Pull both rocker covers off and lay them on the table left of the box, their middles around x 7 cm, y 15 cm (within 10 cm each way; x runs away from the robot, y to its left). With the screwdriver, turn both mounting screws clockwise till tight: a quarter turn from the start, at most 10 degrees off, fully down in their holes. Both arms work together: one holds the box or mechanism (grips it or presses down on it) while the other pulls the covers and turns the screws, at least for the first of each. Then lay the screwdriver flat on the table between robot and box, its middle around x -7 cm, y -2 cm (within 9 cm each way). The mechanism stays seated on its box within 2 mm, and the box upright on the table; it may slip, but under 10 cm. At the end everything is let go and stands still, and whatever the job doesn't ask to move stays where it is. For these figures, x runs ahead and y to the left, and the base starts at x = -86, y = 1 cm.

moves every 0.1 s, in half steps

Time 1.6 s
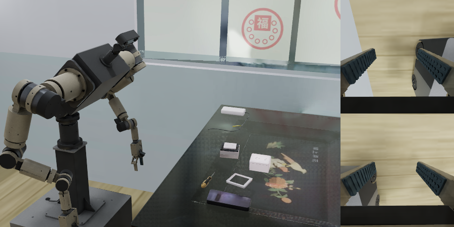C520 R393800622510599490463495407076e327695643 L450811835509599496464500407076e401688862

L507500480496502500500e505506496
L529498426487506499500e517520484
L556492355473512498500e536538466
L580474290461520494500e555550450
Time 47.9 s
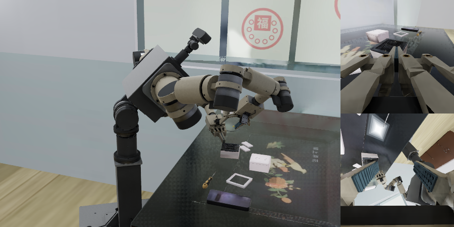C520 R559659645452572550412458475068e549585567 L565702702519527406402500481000e500699814

R475508501500504520500e514510503 L498506502
R454510505500508539500e525520505 L498506502
R437508507499512555500e533530507 L500504500
R429502510500516569500e542540507 L500504500
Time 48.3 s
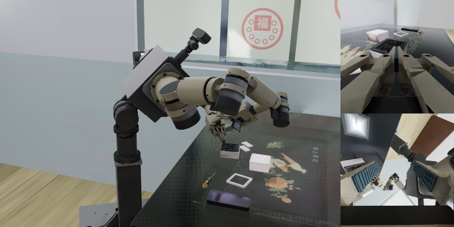C520 R548660647434552555430431481068e554590568 L565702703519527406402501481000e500699814

R430494510499522584500e545550507 L500506502
R442484512497526593500e545560507 L500506502
R460480514495532601500e544572505 L498504500
R483484513492536607500e538580504 L498504500
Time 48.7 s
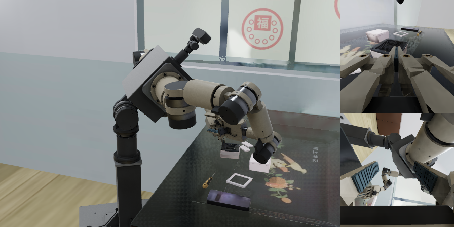C520 R537656649428506569483402491068e563601569 L565702703519527406402501481000e500699814

R509496508490540608500e532586503 L500506500
R531518500486544607500e522592501 L500506500
R541548488482546605500e513594499 L498504502
R540576474477546599500e503594496 L500504502
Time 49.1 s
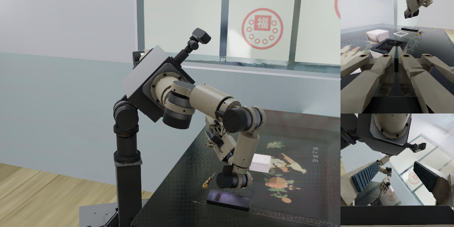C520 R545661649476467591566426490068e568623569 L565702703519527406402501481000e500699814

R531600458472546594500e493588492 L500506500
R517616440469544588500e484584490 L498506500
R497620428466540577500e478574489 L498504500
R476616421463536568500e473566490 L500504500
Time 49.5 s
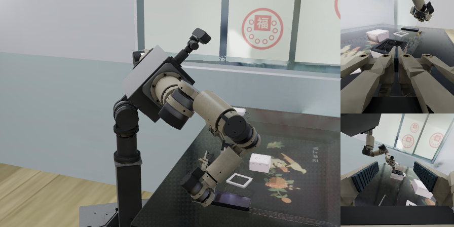C520 R549683637520487597592469476068e565639567 L565702703519527406402501480000e500699814

R462602418467530559500e471558490 L500506502
R453584421470524547500e471548490 L498506502
R453564431474518537500e475536491 L498504500
R464542449480512526500e483524494 L500504500
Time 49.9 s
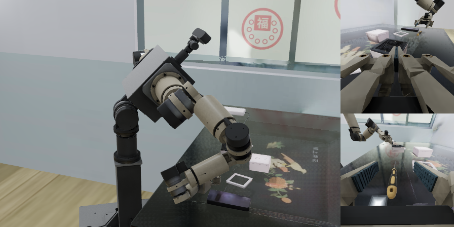C520 R539702619539523589592497461068e559649565 L565702703519527406402500481000e500699814

R479522471489506514500e491514496 L500506500
R492508490497502505500e496506499 L500506500
L500504502
L498504502
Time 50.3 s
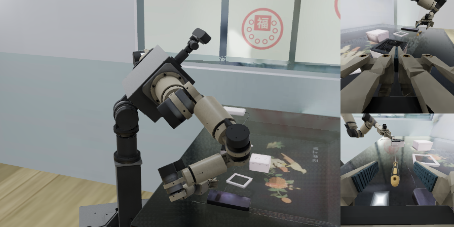C520 R537704616539528588591500459068e558651565 L565702703519527406402500481000e500699814

L498506500
L500506500
L500504500
L498504500
L498506502
L500506502
L500504500
L500504500
L500506500
L498506500
L498504502
R499506504489500504461 L500504502
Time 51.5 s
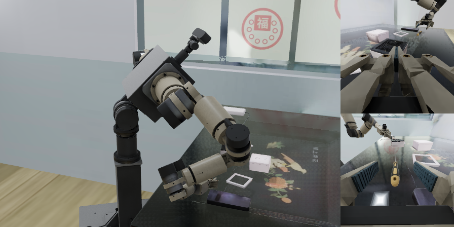C520 R537704616539528588591500459068e558651565 L565702703519527406402501481000e500699814

R499510506480500508462 L500506500
R505508507478498508471 L500506500
R505508507478498510489 L498504500
R504508503489500506500 L498504500
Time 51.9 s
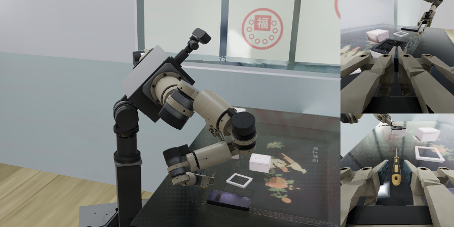C520 R537706618536545582591500459030e563641567 L565702703519527406402501481000e500699814

R502508502 L500506502
R498516502 L500506502
R500520500 L500504500
R500516500 L500504500
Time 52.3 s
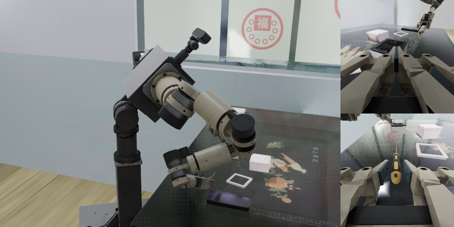C520 R537710618536546581591500460030e563643567 L565702703519527406402500481000e500699814

R500512500 L498506502
R500510500 L498506502
R500508500 L500504500
R500506500 L500504500
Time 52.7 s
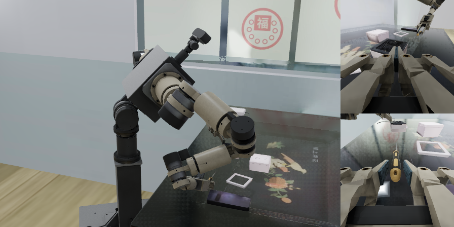C520 R538712618536546581591500460030e563645567 L565702703519527406402500481000e500699814

R498502500500500500483 L500506500
R498500500500500500483 L500506500
R500502500500500500487 L498504502
R500500500500500500493 L498504502
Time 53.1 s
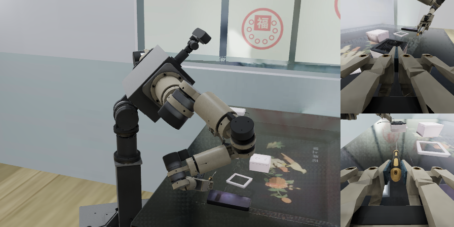C520 R537711618536546581591500459020e562645567 L565702703519527406402501481000e500699814

R500498500500500500493 L500506500
R500500500500500500493 L500506500
R493500503500500500504 L498504500
R489500504 L498504500
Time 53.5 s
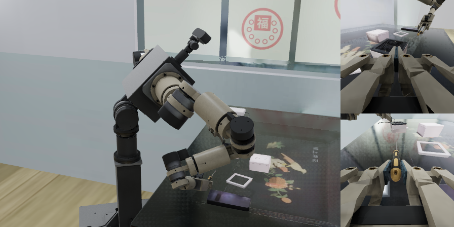C520 R537711618536545581591500459020e562645567 L565702703519527406402500481000e500699814

R489502504500500500490 L500506502
R489502506 L500506502
R489500504500500500504 L500504500
R491500502 L500504500
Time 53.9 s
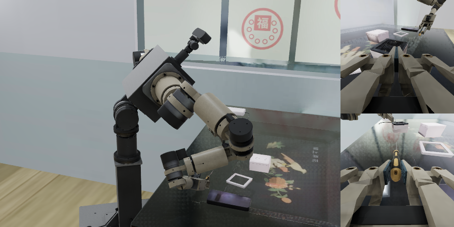C520 R535711619536545581591500459020e561646566 L565702703519527406402500481000e500699814

R493500505 L498506502
R493500505 L498506502
R493502503 L500504500
R494502501 L500504500
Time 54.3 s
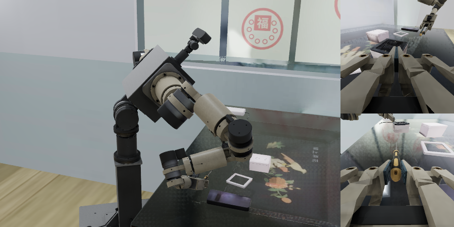C520 R533711620536545581591500459020e560647566 L565702703519527406402500481000e500699814

R496500501 L500506500
R495500503 L500506500
R495500503 L498504502
R496500501 L498504502
